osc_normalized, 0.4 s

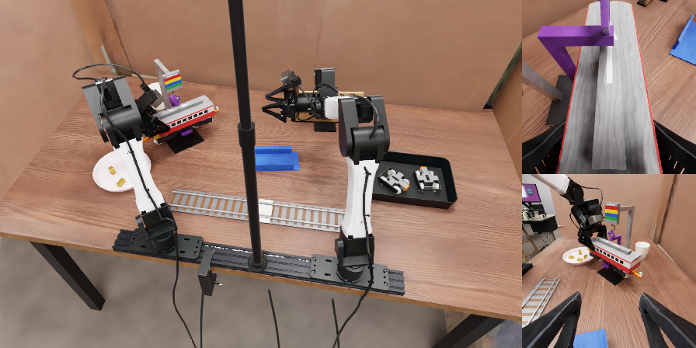R 415 35 220, 1 99 -14, 100 0 0, 54. L 373 376 129, 54 -53 -65, -71 -70 -1, 69. Camera -472 -96 919, 65 11 -75, 17 -99 0

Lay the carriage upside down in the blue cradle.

[0.000, 0.000, 0.000, 0.000, 0.000, 0.000, -0.21, 0.002, -0.002, -0.001, 0.001, 0.003, -0.003, 0.39]
